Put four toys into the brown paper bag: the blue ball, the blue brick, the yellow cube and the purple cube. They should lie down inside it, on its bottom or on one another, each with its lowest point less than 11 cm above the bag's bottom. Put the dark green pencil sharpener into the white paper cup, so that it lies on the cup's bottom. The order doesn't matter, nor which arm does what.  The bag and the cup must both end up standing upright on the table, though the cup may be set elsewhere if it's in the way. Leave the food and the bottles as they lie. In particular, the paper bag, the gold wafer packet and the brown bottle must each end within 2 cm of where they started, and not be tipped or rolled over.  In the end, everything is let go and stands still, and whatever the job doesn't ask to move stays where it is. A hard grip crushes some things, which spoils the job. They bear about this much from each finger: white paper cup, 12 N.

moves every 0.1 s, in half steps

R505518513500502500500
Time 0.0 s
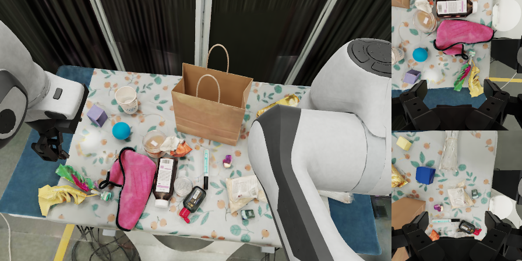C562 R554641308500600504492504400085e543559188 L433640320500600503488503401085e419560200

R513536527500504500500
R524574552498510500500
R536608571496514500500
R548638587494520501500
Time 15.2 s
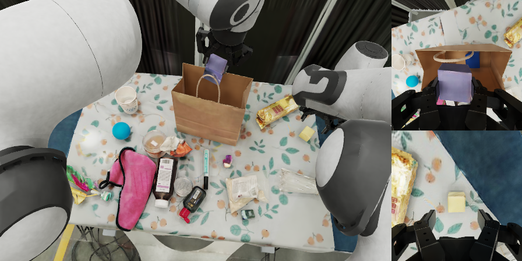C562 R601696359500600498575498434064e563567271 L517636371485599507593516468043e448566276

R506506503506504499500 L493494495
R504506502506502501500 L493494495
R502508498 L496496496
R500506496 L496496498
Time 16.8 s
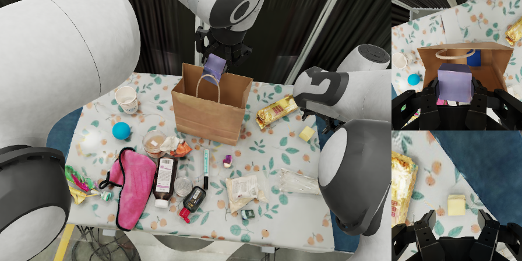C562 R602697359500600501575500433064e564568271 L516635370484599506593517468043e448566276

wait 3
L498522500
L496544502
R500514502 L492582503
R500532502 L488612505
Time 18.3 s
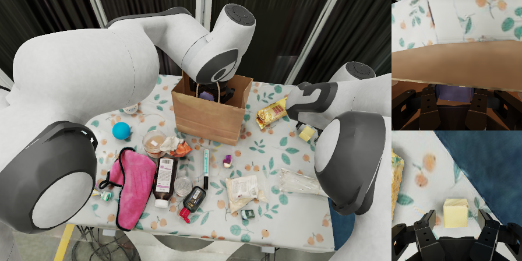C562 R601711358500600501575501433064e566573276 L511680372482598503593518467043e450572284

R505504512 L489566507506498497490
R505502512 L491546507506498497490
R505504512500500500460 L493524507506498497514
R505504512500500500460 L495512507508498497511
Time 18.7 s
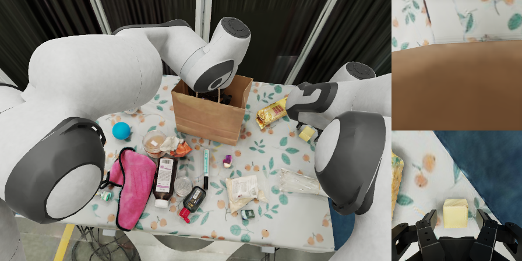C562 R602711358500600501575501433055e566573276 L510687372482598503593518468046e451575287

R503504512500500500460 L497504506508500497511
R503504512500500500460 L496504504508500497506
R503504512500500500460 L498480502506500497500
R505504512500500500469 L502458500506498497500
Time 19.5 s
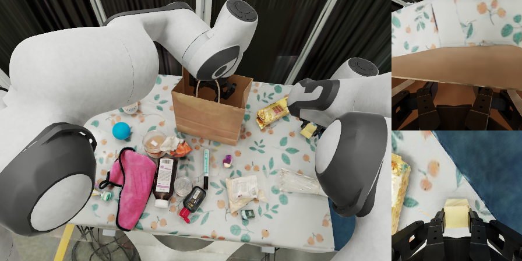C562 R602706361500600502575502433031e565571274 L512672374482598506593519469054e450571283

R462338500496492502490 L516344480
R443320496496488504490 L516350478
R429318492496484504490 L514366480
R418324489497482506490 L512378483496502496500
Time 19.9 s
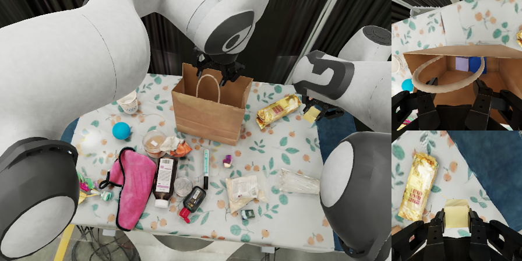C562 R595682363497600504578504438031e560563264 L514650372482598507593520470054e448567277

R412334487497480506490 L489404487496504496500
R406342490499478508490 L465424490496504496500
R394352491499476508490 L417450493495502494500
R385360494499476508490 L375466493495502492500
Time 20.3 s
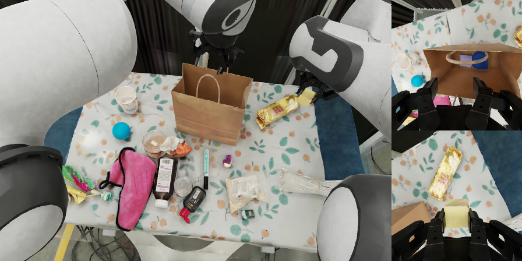C562 R581659364494600505584508447031e555556252 L509638373482598507593520469054e446564275

R369376496499476508490 L338486489493502491531
R359392497499478510490 L317498481495502488531
R347414500499478510490 L316510473497502486528
R341432501499478508490 L319520465500502484520
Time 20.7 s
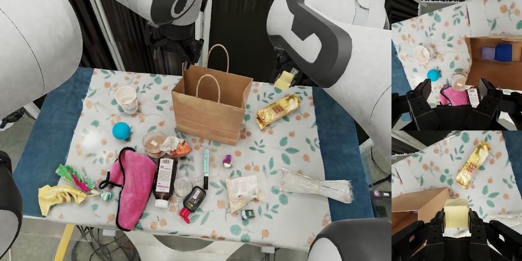C562 R560644366488599507590514458031e550554246 L484637375483599502594517469077e437559268

R336450506499480508490 L328530452500502482512
R334462508499482506490 L333538443500502482500
R342474509496488504490 L342556436502502482500
R354480510496492502490 L350572434502502480500
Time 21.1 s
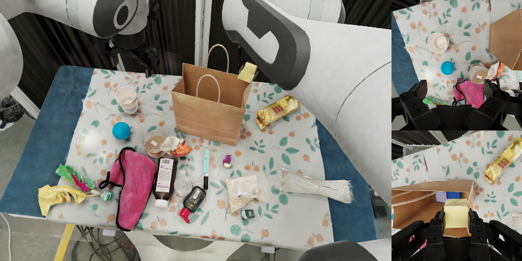C562 R535638368484598508593518469031e546554245 L458643371488599500594511469085e429554259

R376486509494496503490 L377602437502502480500
R395490513494500501490 L399626440504502481500
R425494514494504501490 L430650451504502481500
R445498514494506499490 L454662461504502483500
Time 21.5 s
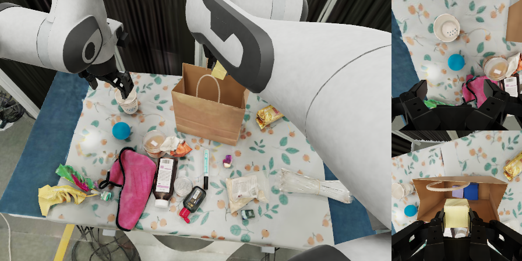C562 R519637369483598508594519472031e544554246 L443661364494600498595505468085e426553256

R471498511494506499490 L473660471504502485500
R487498507494506499490 L480656482505500487500
R496498504494506497490 L487634491505500489500
R498498502494506497490 L490616497505500491500
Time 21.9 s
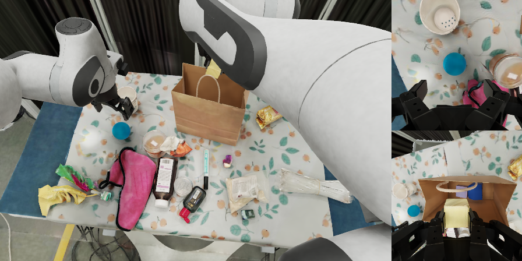C562 R516637370482598508594520471031e544554248 L440683361497600498595502467085e426556263

R498498500494504497490 L490586501505498493500
R498498500494504497490 L492562503506498495500
R498498500494504497490 L492534505506498495500
R498496500494504497490 L490516505506498495500
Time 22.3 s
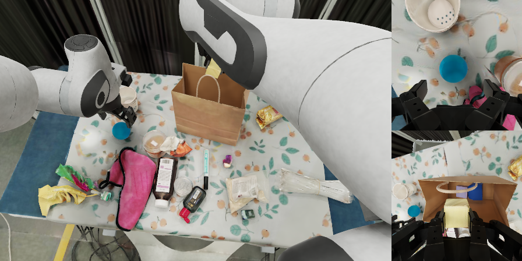C562 R516637370482598508594520471031e544555248 L440693360498600497594501467085e427558270

R498496498494504497490 L490504505508498495500
R500496498494504497490 L490500505508498495500
R500498498494504497490 L490500505508498495500
R500498498494504497490 L490500503506498495500
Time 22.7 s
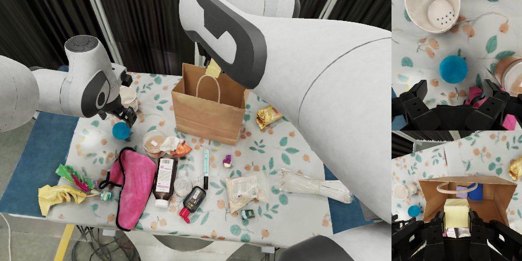C562 R516637370482598508594520471031e544555248 L440693361498600497594501467085e427558270

R500498498494504497490 L490500503506498495500
R500498498494504497490 L490500503506498495500
R500498498494504497490 L490500503506498495500
R500498498496504496490 L490500503506498495500
L492502501506498495500
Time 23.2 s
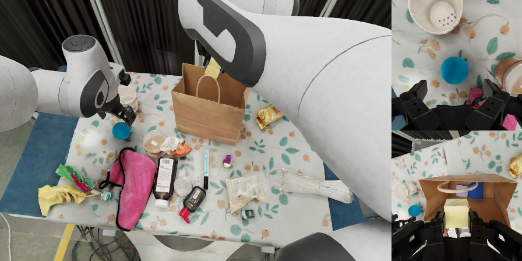C562 R516637370482598507593519469031e544555249 L439693361499600498595500468085e427558270

L496502496
R504500498 L499502494
R506500497 L503500494
R504500500 L504498496
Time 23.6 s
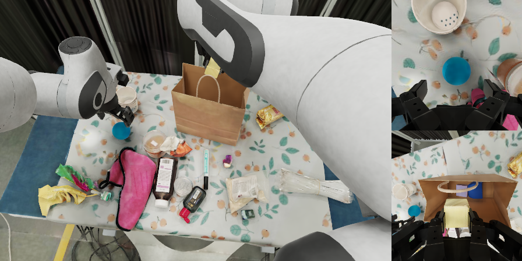C562 R516637370483598506593518469031e544555249 L438693361500600499595500468085e427558270

L504498496
L504498496
L504498496
L504498496
L504498496
L504496496
L504496496
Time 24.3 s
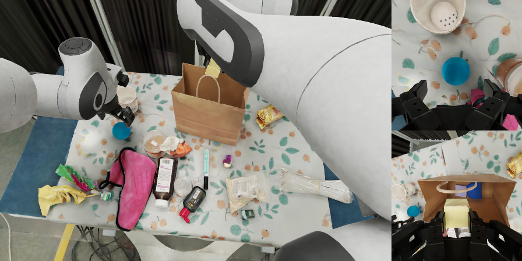C562 R516637370484598506593518469031e544555249 L439694361500600500595500468085e427558270

L502496496
L500494496
L500494498
L500494498
R498520498 L500516502
R496540498 L501540506
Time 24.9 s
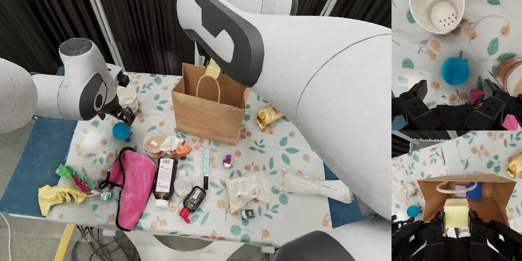C562 R516637370484598506593517469031e544555250 L439694361500600500595500468085e427558270

R492578501 L503566508
R488608503 L503590510
R485630506 L503594510
R483640506 L503590510
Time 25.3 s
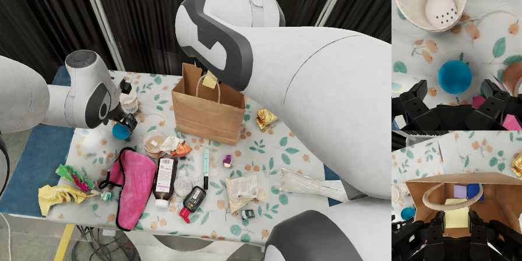C562 R514651370484599504593517469031e543557254 L439704361500600501595500468085e428561276

R483642506 L503570510
R485638506 L503552514
R485630508506502499490 L504530516
R487622507506502499490 L504516518
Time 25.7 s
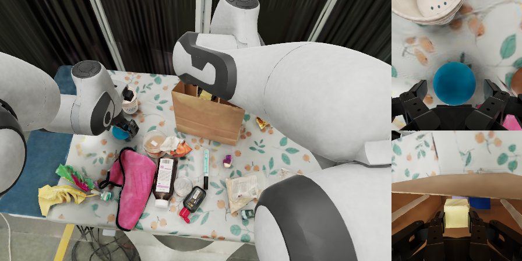C562 R512672371484599503594516469031e543561263 L439711360500600500595500468085e429564281

R487604507506502501490 L504508518
R488588505506502501490 L504508516
R492564505506502501490 L503508514500500500460
R496544504506502501490 L503510512498500500460
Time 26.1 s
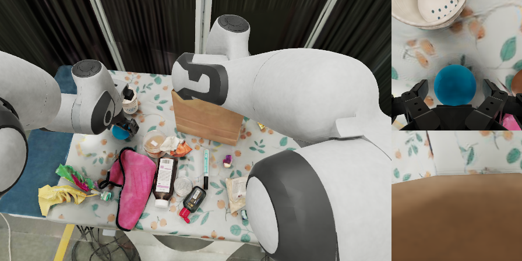C562 R510685371484599503593516469031e542565269 L439711361500600500595500468078e429565282

R498522504508502501514 L503510510498500500460
R500510504508502499511 L503510508498500500460
R500502502508502499511 L503508508498500500460
R500500500506502499505 L503508506498500500460
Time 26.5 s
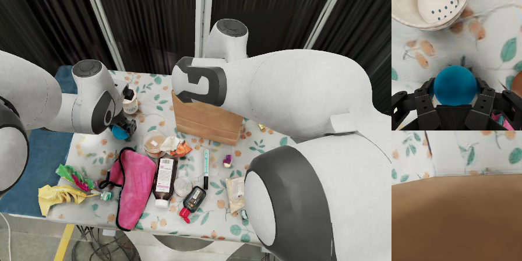C562 R510687372484599503594516468042e542566271 L439711361500600500595500468059e429565282

R504474500506502501500 L503486506498500500460
R508450499506502501500 L503464506498500500460
R514408497506502501500 L509420507
R519372492 L512378503
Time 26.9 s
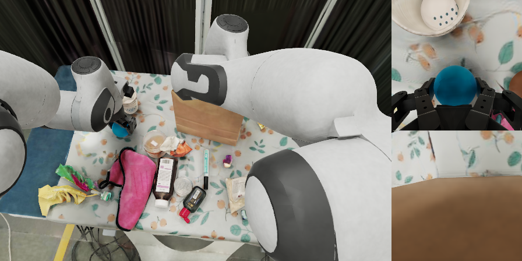C562 R510682373484599505594517469042e542564268 L440707363501600501595500468059e429563279

R525346485 L524342499
R528334481 L534322498496500496490
R528336479 L546318495494500497490
R526340477 L553322492493498495490
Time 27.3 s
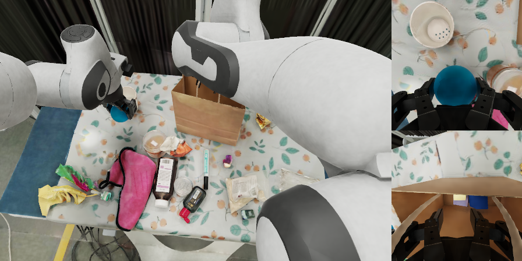C562 R513659372486599506594516469042e543558258 L445684365503600501594498466059e427557267

R524346475 L564332493491496493490
R523350473 L572340496491496493490
R535360448499512508500 L587352501491496493490
R544370423495520511500 L599362505491496493490
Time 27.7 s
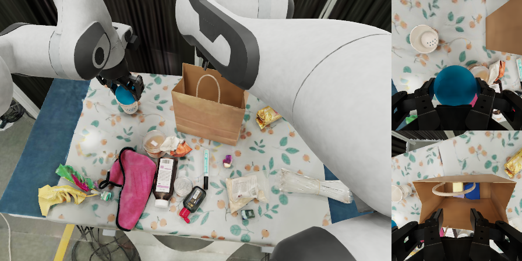C562 R517637369485599505593516467042e544555248 L456660366508600500594493466059e427554257

R560400385493530513500 L616380510491496493490
R569424356492538515500 L628396514489496493490
R571474336490542515500 L640416515489496495490
R568516324490546515500 L649432520487496495490
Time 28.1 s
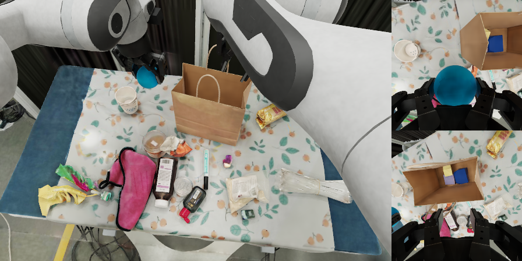C562 R528625353481598503585517450042e544552232 L475644368513599500593487465059e429554257

R558568329488550515500 L655452520487496495490
R549606336486552516500 L659466517488496497490
R540634351486556516500 L650480512490496497490
R538648365487558513500 L642488509490494499490
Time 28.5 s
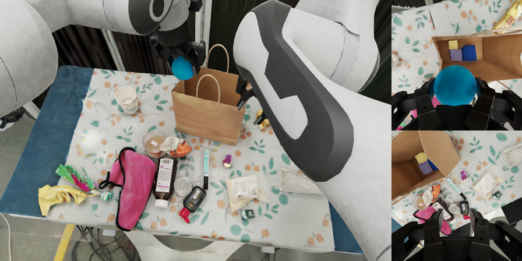C562 R535638331475597497569515429042e544551217 L499638369517598498592483465059e435557264

R539652373489558513500 L619492505490494501490
R543648375489558511500 L599494504490494503490
R547644376489558509500 L571494504492494505490
R549642378489558509500 L551494505492496505490
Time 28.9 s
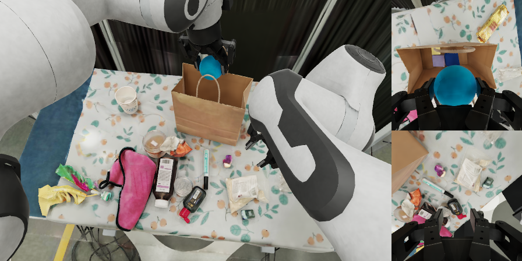C562 R542659314469595493547509412042e543552211 L515638369519598496592481465059e440560269

R550644384491556507500 L525496505495496507490
R550646388491554507500 L507496505495496507490
R546644401490548505500 L496496504495494507490
R541642411492544503500 L492496501495494509490
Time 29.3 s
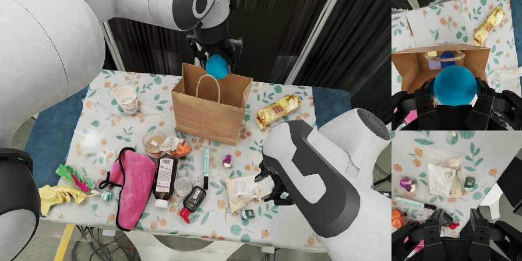C562 R548679299464593493525502403042e543552211 L518637370520598496592480465059e441561271

R527632435494534501500 L492496499495496509490
R517622450496524498500 L492498499495496509490
R507598467500514498500 L492498499495496509490
R502578480502508498500 L492498501495496509490
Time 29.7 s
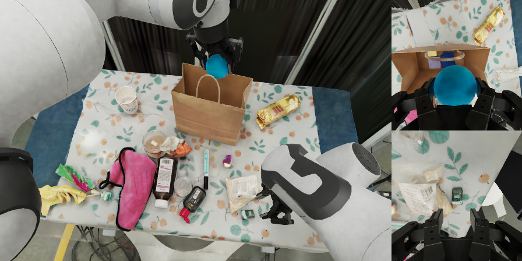C562 R550695292463592493513498401042e546551219 L518637370519598496592480466059e441561271

R501552488 L492498501497496508490
R501532492506502497500 L492498501497496506490
R505520493506502497500 L492498499497496506490
R506512495508502497500 L492498499497496506490
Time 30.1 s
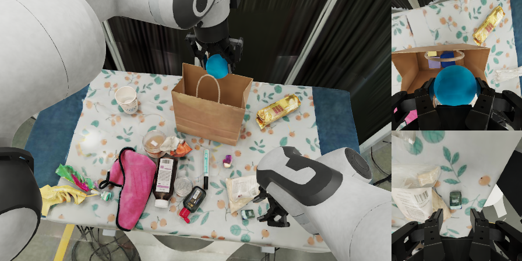C562 R549699291463592492513497401042e547551225 L518637370519598496592480466059e441561272

R508510495508502497500 L492498499497496506490
R508510495508500497500 L492498499497496506490
R508510495508500497500 L492498499497496506490
R507510493508500497500 L492498501497496506490
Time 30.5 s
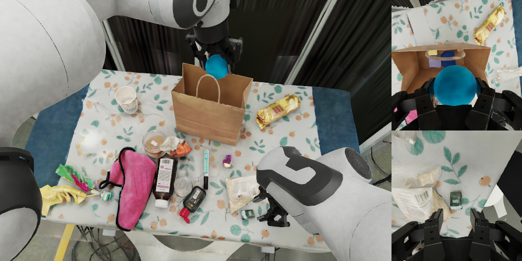C562 R549699291463592493513497401042e547551225 L518637370518598495592481467059e442561272

R507510493508502497500 L494498501497498506490
R507510493506502497500 L496500502
R505510493506502497500 L496502502
R505510493506502497500 L498502502
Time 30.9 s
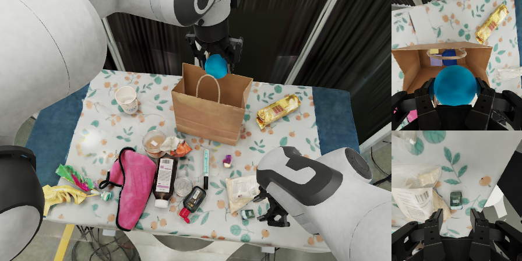C562 R549699291463592493513497401042e547551225 L518637370517598494593482467059e442562272

R505510493506502497500
R505510493506502497500
R507510493506502497500
R505510491
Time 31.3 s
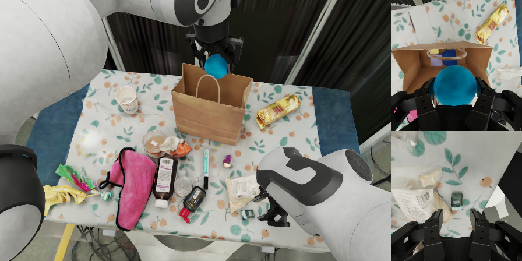C562 R549699292463593494512499401042e547551225 L518637370517598494593482467059e442562272

R503508492
R503506494
R504504496
R502504496
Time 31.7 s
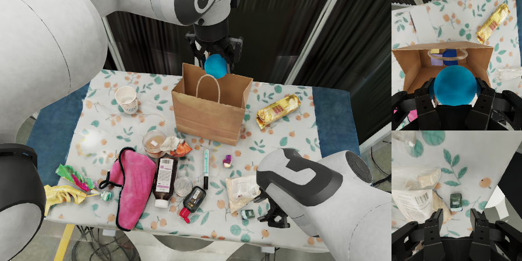C562 R550699291463593494512499401042e547551225 L517637370516598494593483468059e442562273

R502504496
R502504496
R502504496
R502504496
R502504496
R502502496
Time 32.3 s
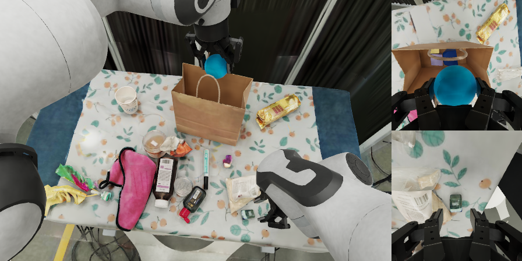C562 R550700291463593495512500401042e547551225 L517637370516598494593483468059e442562273

hold
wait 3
L500522502
L500544502500498500490
L504582502
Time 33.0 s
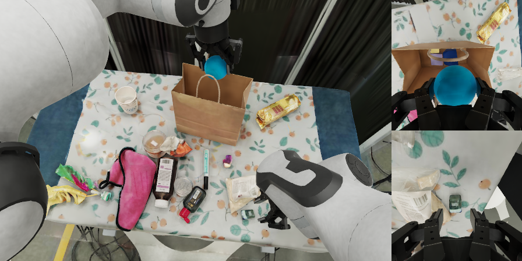C562 R550700291464593495512500401042e547551225 L517639370516599493593483468059e442563274

L508614501
L512636499
L514646497
L513646495506500497490
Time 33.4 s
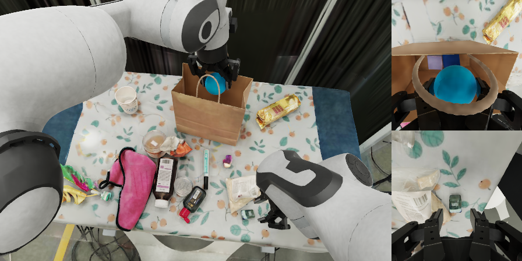C562 R550700291464593495512500401042e547551225 L519658370515598492594483469059e444566278

L513642495506500497490
L513634495508502497490
L514628497508502497490
R492514499 L512612499508502497490
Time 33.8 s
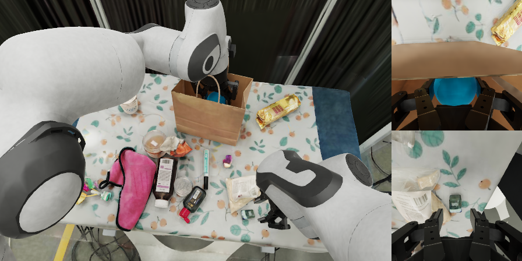C562 R550700291464593496512500401042e547551225 L521678368516598492594483470059e447570283

R486532499 L508596499506502497490
R480550498500502500500 L504570502506504497490
R475566497 L502550504508504497490
R477568496 L501528506508504497514
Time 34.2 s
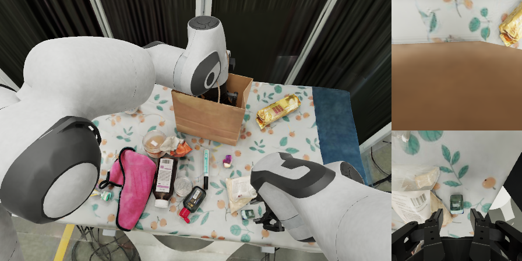C562 R547704290463593499510503401042e547551230 L522689368516598491594482470059e450574286

R479566496494498501500 L500514504508504497509
R486554501494498501500 L500506504508504499509
R489542509 L500504504508502499500
R494528515 L496480504508502499500
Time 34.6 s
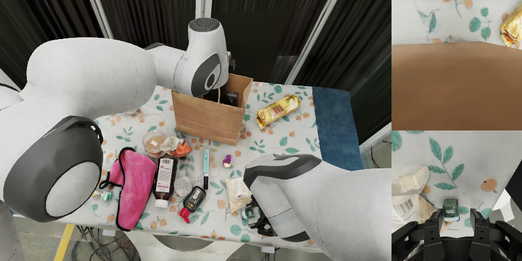C562 R545711288463593498510502401042e548552239 L522690368516598492594483470068e450574286

R496518515 L494458505508502497500
R498512514 L491418507506502497500
R498510514 L485382506506502499500
R498510514 L478358502
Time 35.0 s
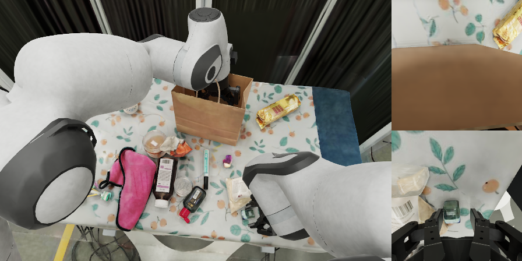C562 R545711289463593497510501401042e548553241 L522680370516598493593482469068e448571284

R497510512 L474346499
R497512512498498500460 L472346497
R497512512498498500460 L472352497
R497512512498498500461 L474358497
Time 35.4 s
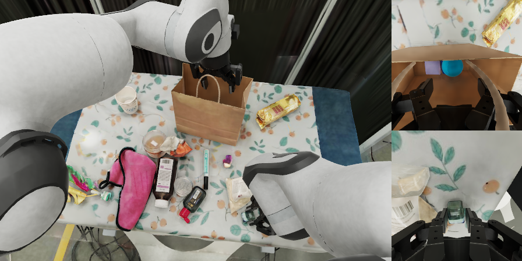C562 R545711289463593498511502401026e548553241 L520657370516599494593483468068e445565277

R497512512498498500472 L474360499
R497512512496498500476 L459368490
R497512510496498500476 L444374484
R495488513496498500476 L410394465
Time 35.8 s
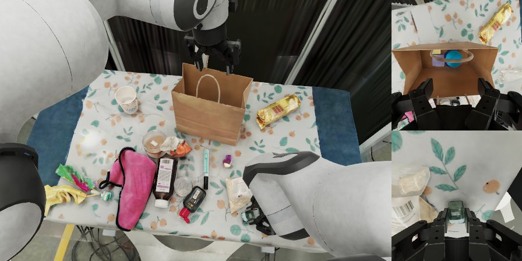C562 R545711289463593498511502401024e548553240 L515638370515599495593484468068e441561271

R495462513 L384408448
R483418528 L360436429500502502517
R466378542498498502490 L344462410500502502517
R440356559500498504490 L340490392502502502514
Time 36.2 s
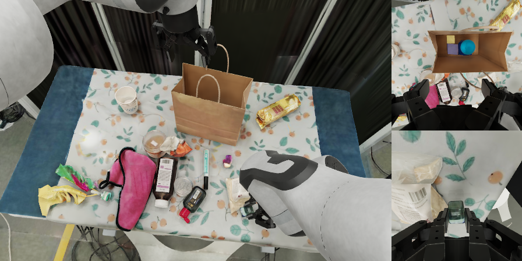C562 R542703293464593496514501401024e547551231 L497627364512599495594487470082e434556260

R419348569500496502490 L339512382502504502506
R391370570498494500490 L340530378504504504500
R371394568496494498490e471504455 L342540378506504503500
R352430562494492499490e479500506 L343546384508504503500
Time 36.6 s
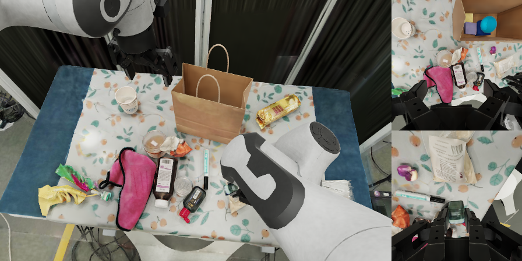C562 R527684304464593498517505402024e543552215 L474629350508599493595490470085e426552243

R337456560492492499490 L344550392510504503500
R327476561490492503490 L342548398512504503500
R324490563490492503490 L343548402512504503500
R323502571490492503490 L343544408512504503500
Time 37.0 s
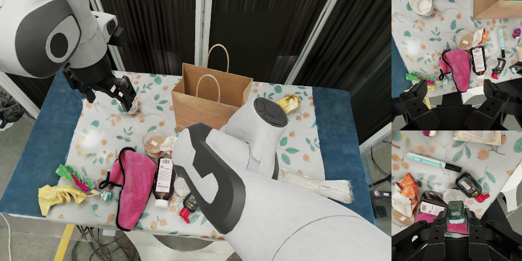C562 R503678311465594496523505403024e540552219 L451634337503600494595495470085e420552226

R321512579490494503490 L344540410512504503500
R322516587490494503490 L346538414514506501500
R325518593490492503490 L348538416514506501500
R330518605492492501490 L361536420514506499500
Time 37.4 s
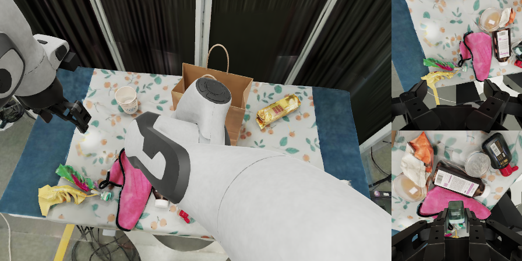C562 R478677320465593494528505404024e537553235 L427638326498600495595500470085e417555211

R335518616492492501490 L371536425512506497500
R345518633492494501490 L397532437512506495500
R355518646494494501490 L414530447512506495500
R375518664494494501490 L441526460510508495500
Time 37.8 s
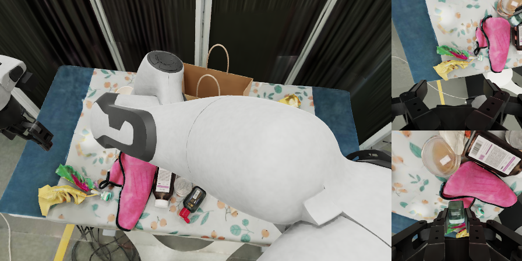C562 R457675336464593493533506406024e533558255 L409641318498600496596501471085e417559201

R394520676492494499490 L459524470510508495500
R424522689490496497490 L480522482508508495500
R447526699490496497490 L495520488508506495500
R467530697489498495490 L503518494507506493500
